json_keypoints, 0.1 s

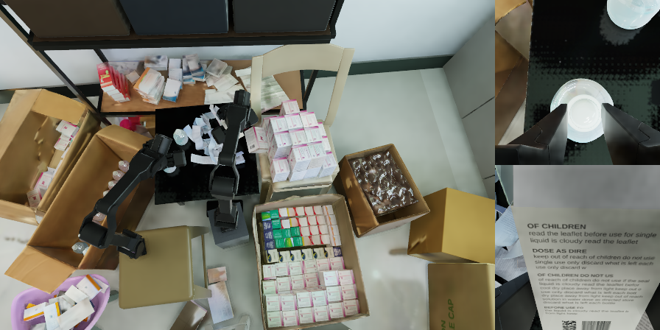R 344 -302 520, 26 10 -96, 30 -95 -2, 58. L 297 -4 507, 40 -3 -91, -11 -99 -2, 19. Camera -170 -222 1656, 30 -8 -95, -27 -96 0
{"right": {"points": [312.0, -314.2, 635.5, 331.9, -264.9, 521.1, 355.6, -338.8, 519.7]}, "left": {"points": [248.3, -0.4, 616.4, 294.7, -23.6, 506.4, 299.1, 15.2, 507.0]}}

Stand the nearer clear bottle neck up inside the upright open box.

{"right": {"points": [312.0, -314.2, 635.3, 332.4, -266.4, 520.9, 355.0, -337.2, 519.5]}, "left": {"points": [248.1, -0.7, 616.4, 294.9, -20.7, 506.5, 298.6, 11.6, 507.0]}}
